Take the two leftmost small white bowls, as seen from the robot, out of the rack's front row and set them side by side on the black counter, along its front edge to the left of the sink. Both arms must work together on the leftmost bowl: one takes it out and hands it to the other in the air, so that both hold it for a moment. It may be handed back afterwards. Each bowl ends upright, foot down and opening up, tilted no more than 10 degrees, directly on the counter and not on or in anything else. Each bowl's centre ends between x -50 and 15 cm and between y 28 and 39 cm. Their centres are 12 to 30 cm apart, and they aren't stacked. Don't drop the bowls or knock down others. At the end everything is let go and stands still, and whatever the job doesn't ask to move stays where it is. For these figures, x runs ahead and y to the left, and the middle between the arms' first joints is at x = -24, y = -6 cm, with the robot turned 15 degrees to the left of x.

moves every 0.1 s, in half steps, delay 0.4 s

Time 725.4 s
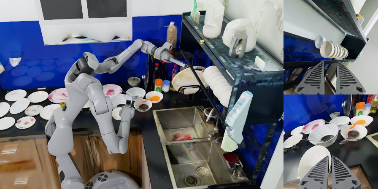C535 R471838674488563577597522497008e456790532 L578720654574511434446453430040e439739708

R473516515492498503493 L518486488489498506500
R477518515492498505493e512498530 L518486488489498506500
R476520517493498506493e514496529 L518488486486498508500e514490497
R485522516492498503493 L518488488484498507500e511488498
R482518519492498503493 L520488497486496508500
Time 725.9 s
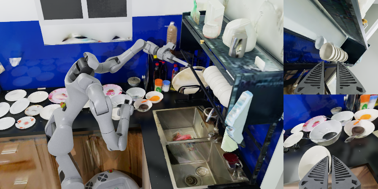C535 R466842677485567573597526496008e455790539 L583718653576510435451444434040e443737707

R481516516494498504493 L519490495489498506500
R479518515494498504493 L517490489486498508500
R477520515494498504493 L518490488483498511500
R477520515494498504493e512494524 L518492488481498510500
R482518512495498502493e516494519 L515492489484498509500
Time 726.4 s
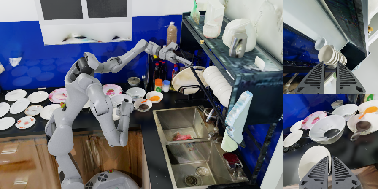C535 R462847681482570569595530495008e456789547 L587716650577507436456433440040e446737705

R493516512 L514492491484496509500e507502494
R490514513 L514492492483496511500e504504495
R487516510 L514496497483496511500
R492514510 L513494494484496509500
R493510506 L510498495490498505500
